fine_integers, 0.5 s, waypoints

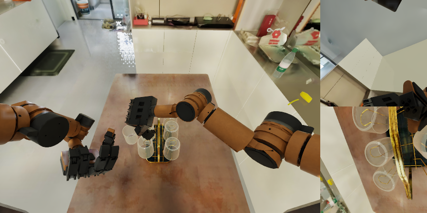R 533 48 154, 7 -49 -87, -86 -47 20, 85, tips -92 -66 156, -128 -154 154, -105 -176 153, -37 -90 42, -19 -109 36. L 379 180 330, 66 -44 61, -69 -3 72, 106, tips -93 61 159, -145 173 147, -121 195 146, -37 90 42, -19 109 34. Base. Head 0 49. Camera 99 3 799, 67 -2 -74, -1 -100 2
53265,4815,15396,23480,-13231,4357,8509,-9187,-6580,15563,-12763,-15427,15423,-10469,-17623,15298,-3749,-9048,4208,-1861,-10903,3584,37915,17993,32966,9467,2716,13042,10630,-9344,6067,15904,-14450,17312,14737,-12065,19513,14560,-3709,9048,4189,-1880,10913,3363,0,0,0,-3,8484

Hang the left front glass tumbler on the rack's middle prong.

53180,4781,16375,23456,-13213,4360,8651,-9207,-6505,15620,-12870,-15552,15415,-10627,-17802,15241,-3764,-9061,4190,-1876,-10916,3562,37890,17989,32941,9459,2714,13041,10601,-9286,6073,15895,-14437,17300,14746,-12075,19526,14561,-3710,9048,4187,-1863,10908,3407,-1,-1,2,0,8467
